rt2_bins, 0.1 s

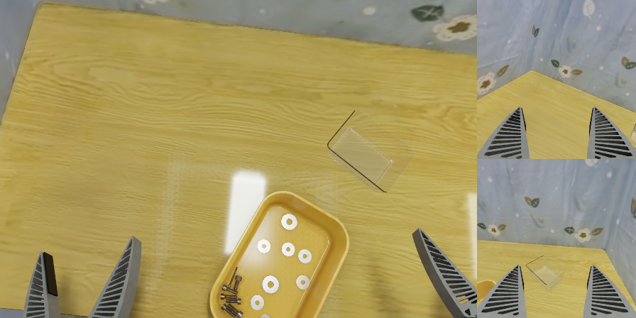R 360 -249 187, 94 2 -33, 2 -100 -2, 119. L 360 249 179, 94 -3 -34, 9 -95 31, 119. Camera 341 87 655, 28 -7 -96, -5 -100 6

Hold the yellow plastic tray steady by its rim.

0 128 128 128 128 128 128 2 134 116 128 126 128 124 3
